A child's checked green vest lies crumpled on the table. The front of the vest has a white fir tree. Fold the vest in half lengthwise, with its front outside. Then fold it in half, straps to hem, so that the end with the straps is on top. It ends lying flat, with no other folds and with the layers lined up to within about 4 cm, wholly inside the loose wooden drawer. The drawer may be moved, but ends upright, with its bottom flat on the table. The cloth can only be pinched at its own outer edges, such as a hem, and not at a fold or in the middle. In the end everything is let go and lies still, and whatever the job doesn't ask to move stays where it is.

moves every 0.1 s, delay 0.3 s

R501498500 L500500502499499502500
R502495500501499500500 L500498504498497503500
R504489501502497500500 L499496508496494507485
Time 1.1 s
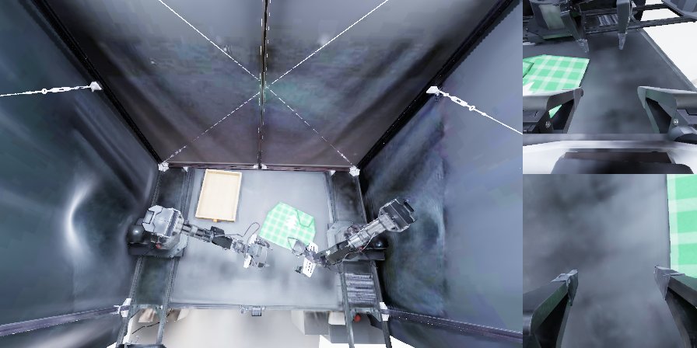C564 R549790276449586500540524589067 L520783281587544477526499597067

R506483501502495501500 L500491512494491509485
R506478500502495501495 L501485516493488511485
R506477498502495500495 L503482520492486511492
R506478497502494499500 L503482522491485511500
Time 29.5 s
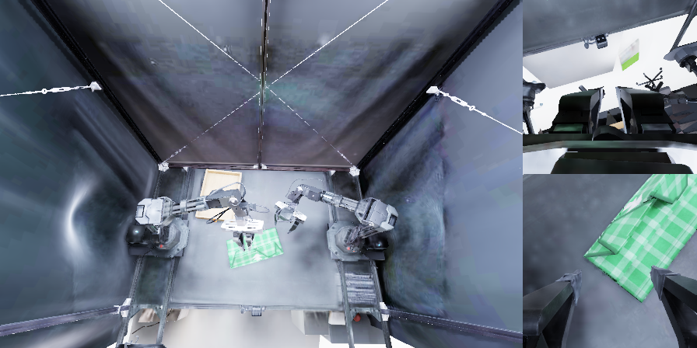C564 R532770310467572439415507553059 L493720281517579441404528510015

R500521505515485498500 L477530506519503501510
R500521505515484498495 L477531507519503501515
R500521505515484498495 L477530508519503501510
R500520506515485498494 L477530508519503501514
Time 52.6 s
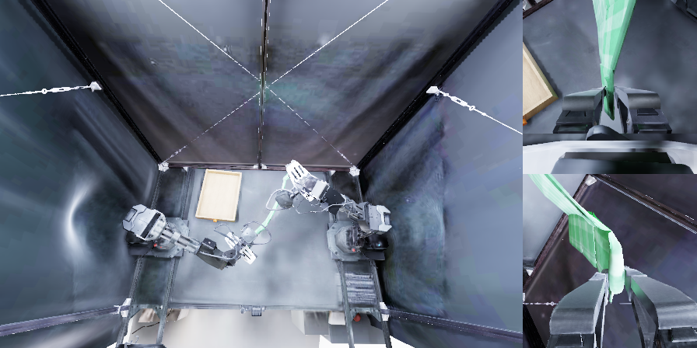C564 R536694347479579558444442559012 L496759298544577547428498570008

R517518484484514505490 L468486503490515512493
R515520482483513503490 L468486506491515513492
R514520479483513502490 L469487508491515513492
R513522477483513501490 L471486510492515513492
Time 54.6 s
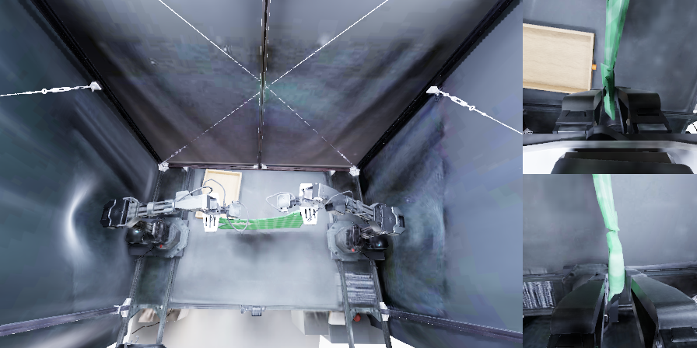C564 R548719317497600503501497600012 L458738315500600502497498600009

R499506495498500498490 L504500500
R499505497 L505501498
R499504497 L505501498
R499504498 L506501498
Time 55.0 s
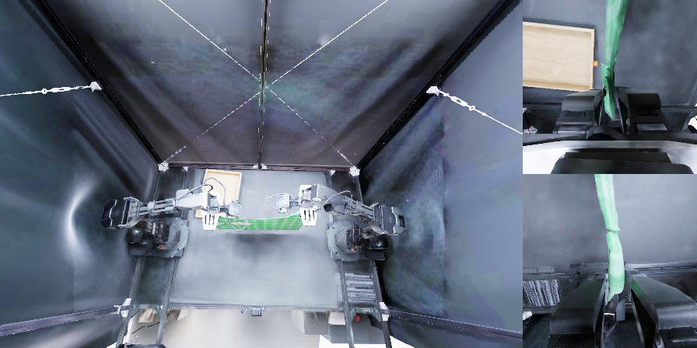C564 R549720316499600501503499600012 L457737316498600502500498600009

R499504498 L506501498
R499503498 L504500499
R500503499 L503500499
L502500499
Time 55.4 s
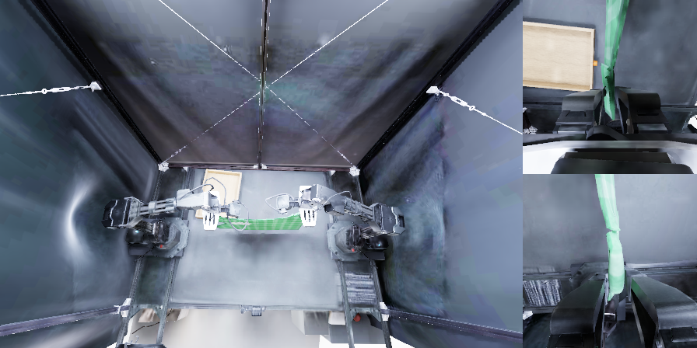C564 R548721315499600500503500600012 L457737316497600501500499600009

hold
hold
hold
hold
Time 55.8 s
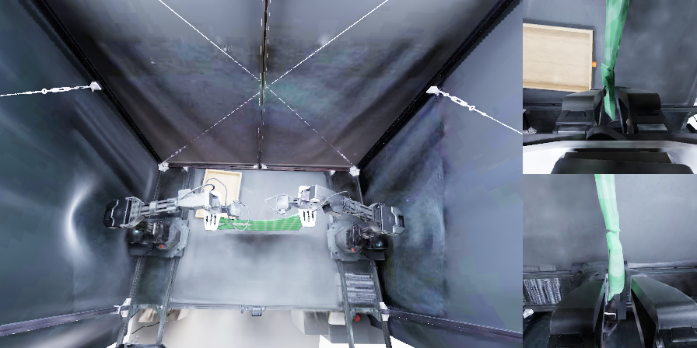C564 R548721315500600499502501600012 L458737316497600501500499600009

hold
R500504497 L500503498
R500509494 L500506495
R500518489 L499514488
R501525484 L497522482
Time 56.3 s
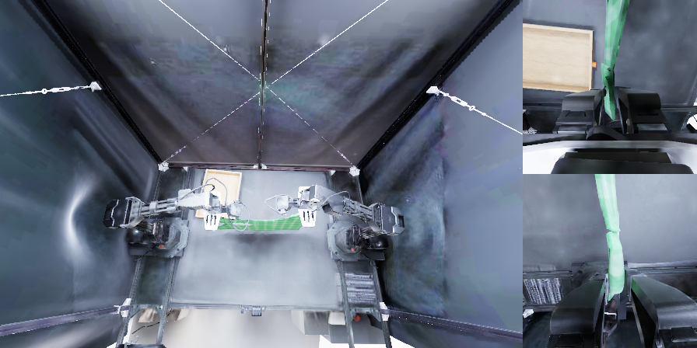C564 R548722315500600499502501600012 L458737316497600501500499600009

R501529478 L496525475
R501530475 L496526473
R501523480 L496521477
R501520478 L496521475
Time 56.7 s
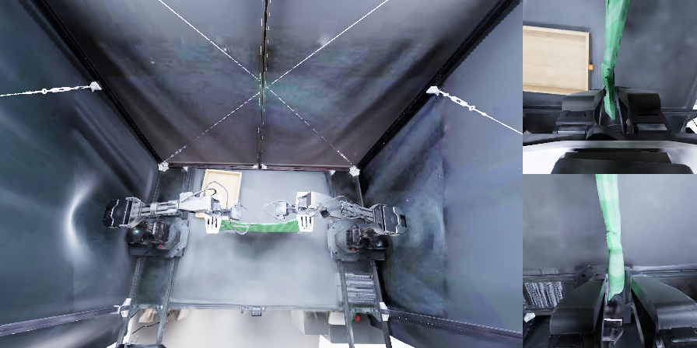C564 R548729311501600499503501600012 L459741312498600501500499600009

R500521475 L496524471
R500518475 L496522472
R500518472 L496523470
R500518471 L496525469
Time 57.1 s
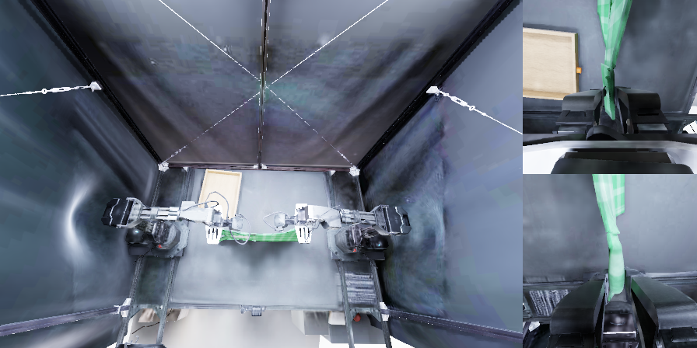C564 R548739302501600499503501600012 L459749304498600500500500600009

R500517473 L496525470
R500518471 L496526469
R499520470 L496527468
R498519473 L496525471
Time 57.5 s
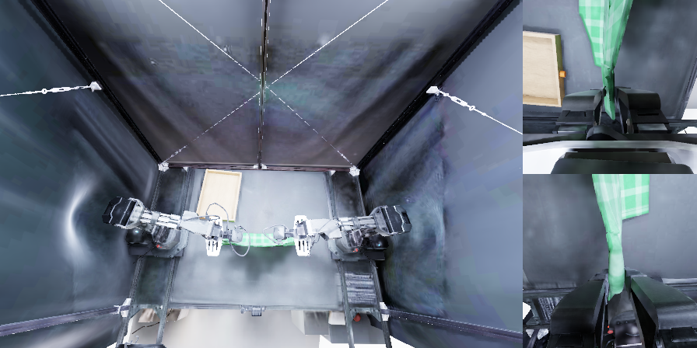C564 R547746292501600499503501600012 L459756294499600500500500600009

R498521472 L496525470
R498522471 L496527469
R498519475 L495524473
R498519474 L495524473
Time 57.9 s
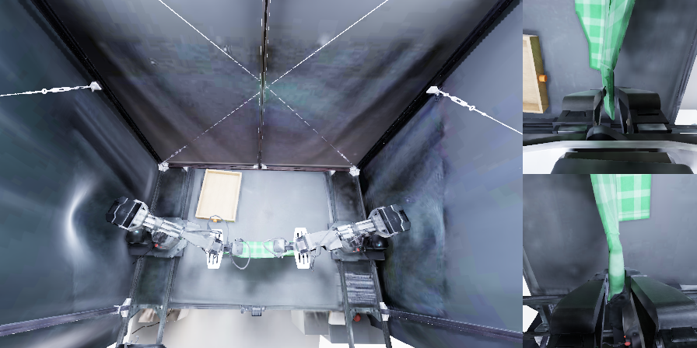C564 R547753282500600499503501600012 L459763283499600500500500600009

R498520475 L495525474
R499519476 L495523475
R499516480 L494521479
R498513484 L495517483
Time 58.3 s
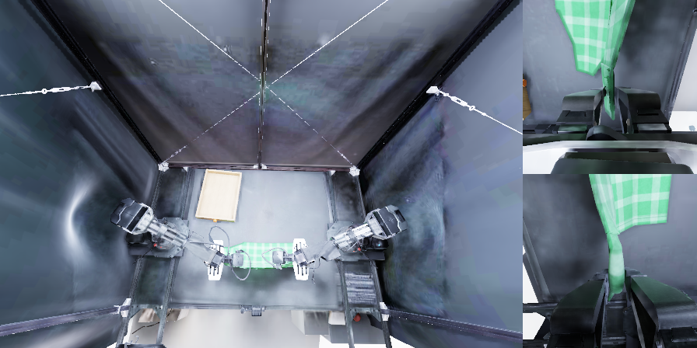C564 R547760272500600499503501600012 L460770273499600499500501600009

R498510487 L494515487
R498509489 L494512489
R499507491 L494511491
R498505494 L495509494
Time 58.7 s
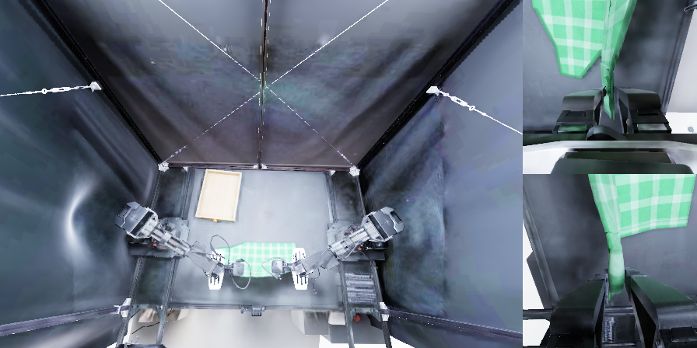C564 R547765265501600499503501600012 L460776266498600499500501600008

R499505495 L495508494
R498504495 L495507494
R499504494 L495507493
R499504494 L495506494
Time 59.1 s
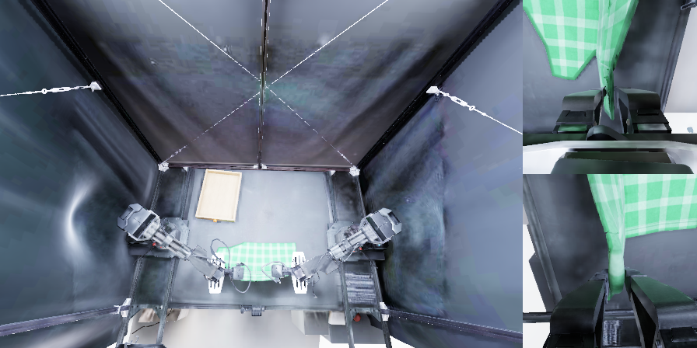C564 R546768262501600499503501600012 L460779263498600500500500600008

R499502497 L496504496
L496503498
L496501499
L496501499
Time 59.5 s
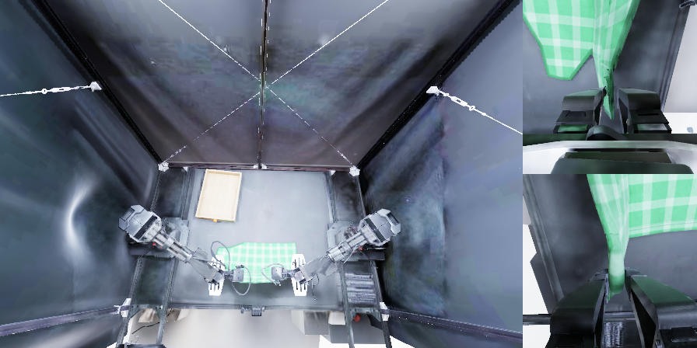C564 R546769260501600499503501600012 L459781261498600500501500600008

L496501499
L496501499
L496501500
L497501500
L498501501
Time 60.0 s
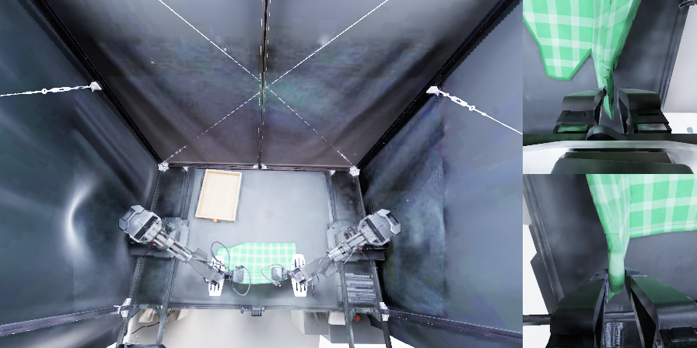C564 R546770260501600499503501600012 L459781260498600500500500600008

L498501501
L498501501
hold
hold
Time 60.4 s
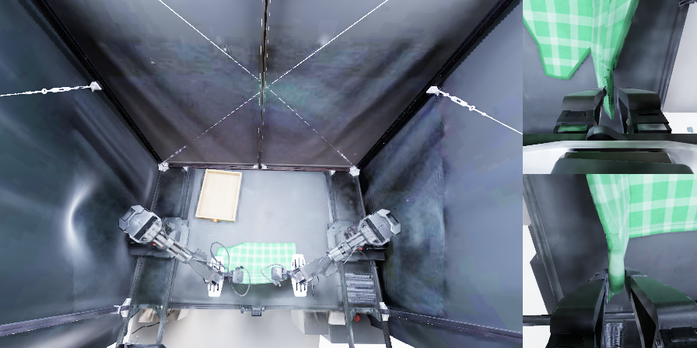C564 R546770260501600499503501600012 L459781260497600500500500600008

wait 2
R499500505499500500490 L501498505498500499493
R499499511498500500490 L502498510497501499493
R500500525496500500490 L503499520492501500493
R500499538493501500490 L505500530489500500493
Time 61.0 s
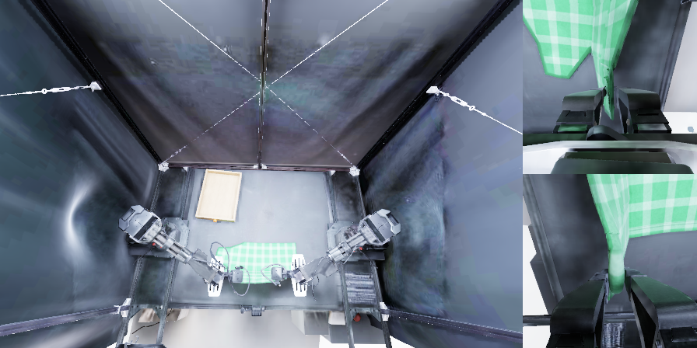C564 R546770260500600499503501600012 L458782260497600500501500600008

R500498530495502501490 L505500524491498500493
R501501531494502501490 L504503523490498500493
R503504531491500500490 L503505522487500500493
R502504531491501500490 L504505521487499500493
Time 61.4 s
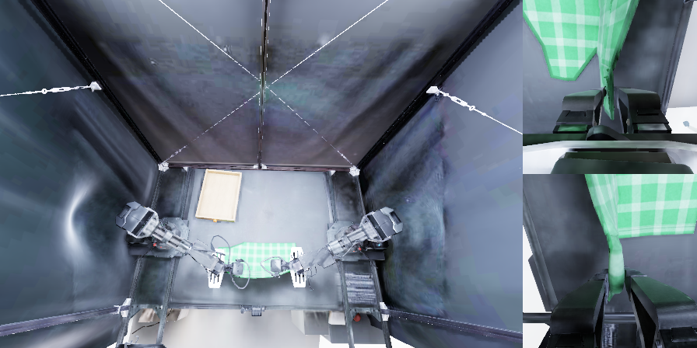C564 R546770268501600495503505600012 L459781267497600492502508600008

R501510532489502501490 L504509522486498500493
R502516530487501501490 L503512520483499500493
R502515524489501500490 L502511515486499500493
R501519524488502500490 L503514516486497501493
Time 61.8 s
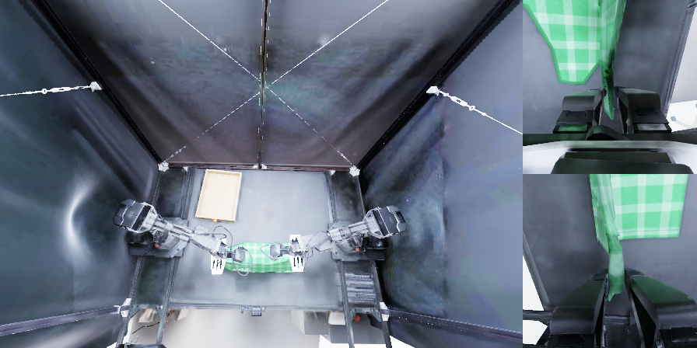C564 R546772278500599485503515599012 L460783275497598479502521598008

R502526522486500500490 L502519514484499501493
R502526520487501500490 L501519513485499502493
R502530520487503499490 L502521514485498502493
R502533517486501499490 L502524512484498502493
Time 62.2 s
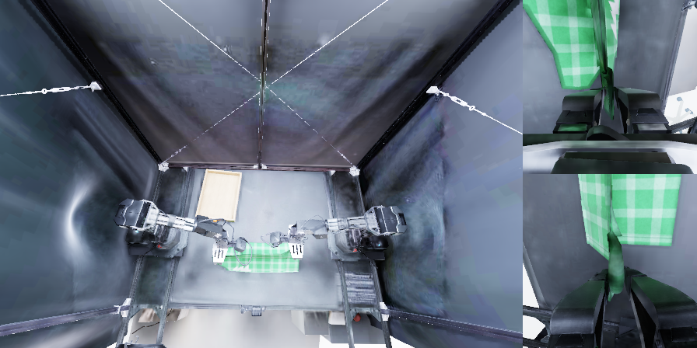C564 R546777287499596472501528596012 L461787281497593462504538593008

R502526511489501499490 L501519508487498502493
R502527510490502499490 L501519508487497502493
R502531508489501499490 L500521506486499501493
R503531507490500499504 L500521506486499502508
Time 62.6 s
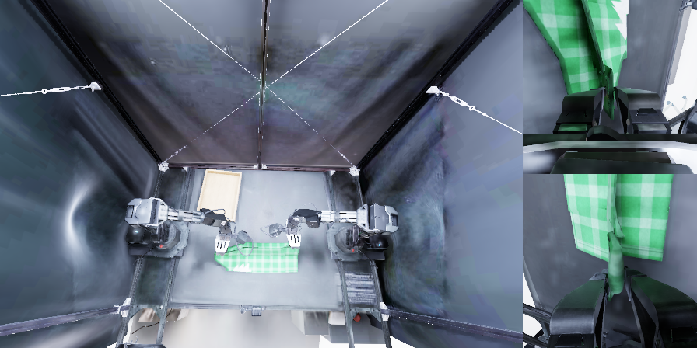C564 R545787294498591458502542591012 L462794286496585448503552585008

R503525507491502499500 L501517506488498502500
R503515503494501499514 L500511503492499502514
R503509501496501499508 L501506502495499500511
R503500501497500500512 L502499506497499500515
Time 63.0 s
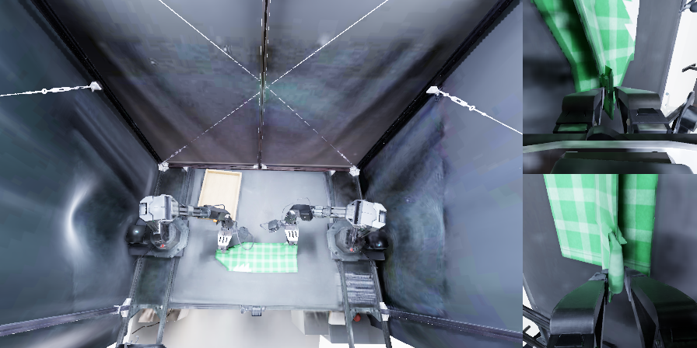C564 R545797298498586449502551586012 L462800289496577436502564577009

R503493503498500500507 L502493510497499500509
R503487504498498501505 L501489515499497501506
R502483504499495504500 L502486518501494501500
R501484502499491508500 L502487515504489502500
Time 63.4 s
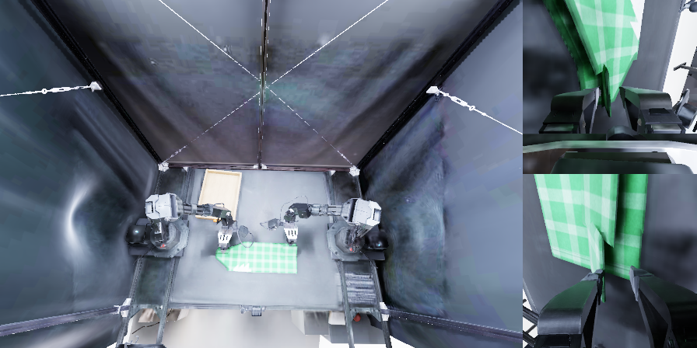C564 R545799299498584446503554584025 L461802290495574433501567574025

R501488500499487510500 L502490511505485503500
R502493497499485512500 L498494505506482505500
R503495495499484512500 L495498502506481507500
R503497493499484512505 L495499501507480507500
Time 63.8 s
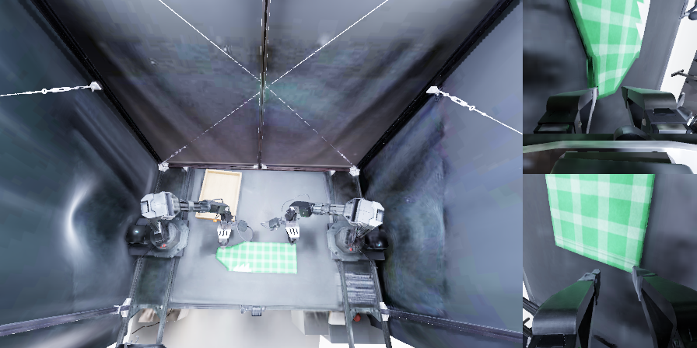C564 R547796299499584445494555583027 L461798295498576435491565575028

R505498492498484512505 L494499500507480507500
R506499490498483512500 L494500499508481507500
R506498490498483512500 L494500499507481507500
R505499490498483512500 L493500499507482507505
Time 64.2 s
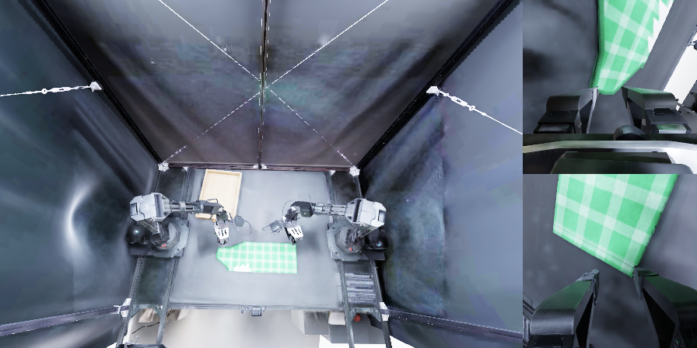C564 R547795299498583445471552580030 L460797297506581442467556576028

R505499490499483512500 L493500500507482507505
R506499490499484512500 L493501499508482507500
R506498490498484512500 L493502500508481507500
R506499490498484512505 L493501499508482507500
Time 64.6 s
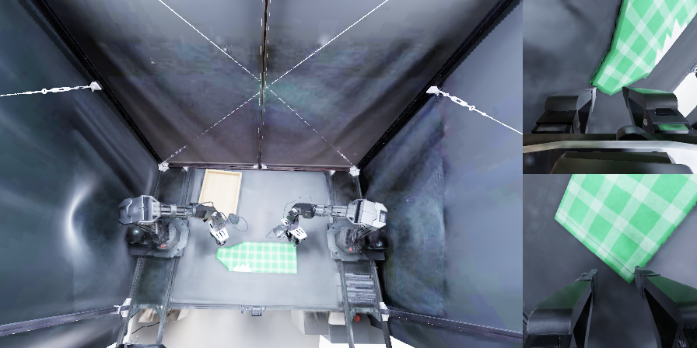C564 R548796297497583444447546571032 L458797297512587453444545569031

R506499490498483511505 L493502500508482508500
R506499490498483511505 L493502500508482508500
R506499490498483511500 L493502500508482508500
R506500490498484511500 L492502501508483508505
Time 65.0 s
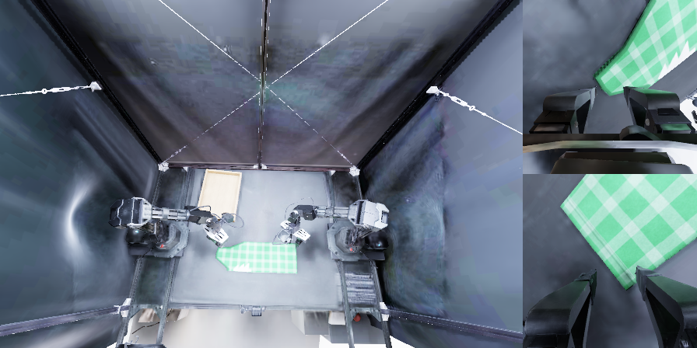C564 R549796294496582443427537558035 L456796296514592465424533556032

R507500490498484511500 L492502501508483508505
R506499490498484511500 L492502501508483508500
R506499490499483511500 L491503501508482509500
R507499490499483511500 L492502501508482508500
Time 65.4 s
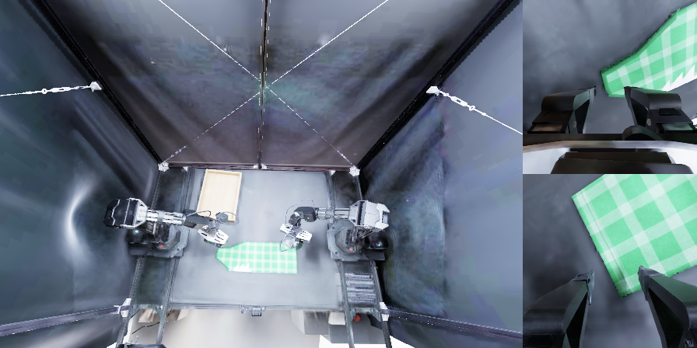C564 R550797292497582443412526541038 L454796296513596477410521538035

R507500490498483511500 L494500501508482508500
R506500490498485510505 L495500501507484508500
R507500491498486509505 L497500501507486507500
R506499492498490507500 L499500501505490505500
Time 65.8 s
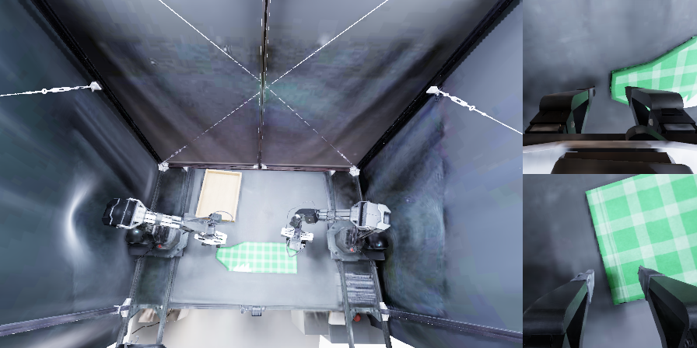C564 R551797290498582442403512521038 L451796296507599488402509515037

R506499493498493505500 L500501500504493504500
R504499495498497502500 L501501501502496503500
R504499495 L502501500
R504499496 L502501500
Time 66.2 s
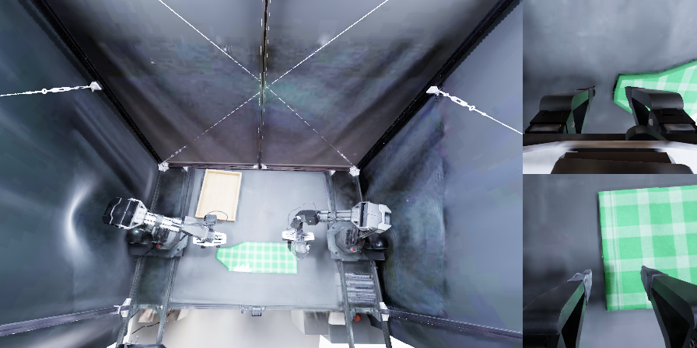C564 R552797288498581442400501506043 L449796297502600496400502499037

R504499496 L502501500
R504499496 L503501500
R503499497 L503501500
R502499498 L502501500
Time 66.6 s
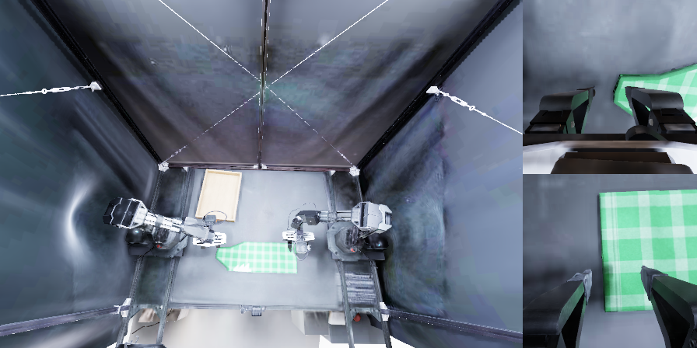C564 R552797288497581442400500504043 L449796297501600497400501496037

hold
hold
hold
hold
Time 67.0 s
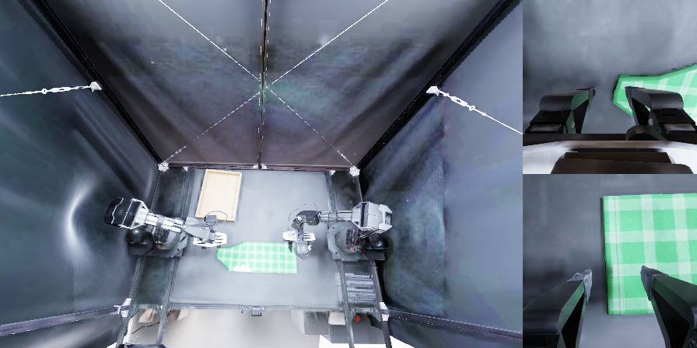C564 R553797287498580441400500504043 L449796296500600497400500496037

hold
R501502500 L500503499
R502504500 L500505498
R502505501 L501506496500501500500
R501504501 L500505496
R502505501500500500500 L500506496
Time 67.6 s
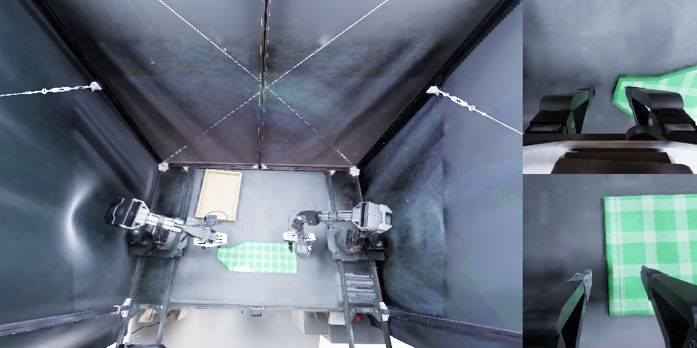C564 R554797287498580440400500504043 L450796296500600497400500496037

R502507501 L500506496
R502508501 L500507496500502500500
R502507501 L499506497
R503507502500500498500 L498506497
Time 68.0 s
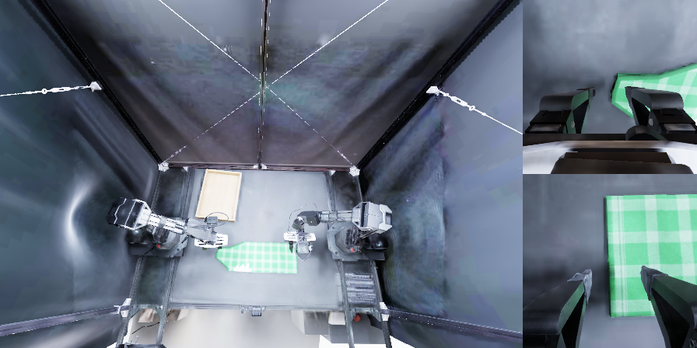C564 R554798287498580440400499503043 L450798295500600497400500496037

R503508502 L498507496
R503508502 L498508495
R502507502 L497507497
R502507502 L497507497
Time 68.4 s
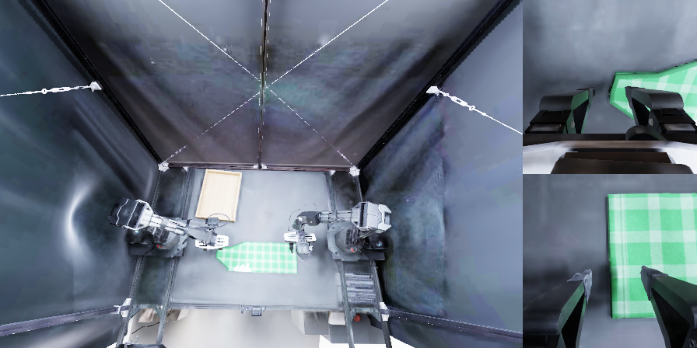C564 R555799287498580440400499502043 L451799294500600497400500498037

R503508502500500499500 L497508497500501501500
R503509503 L497509496
R503507503 L496507497
R501508502 L496507498
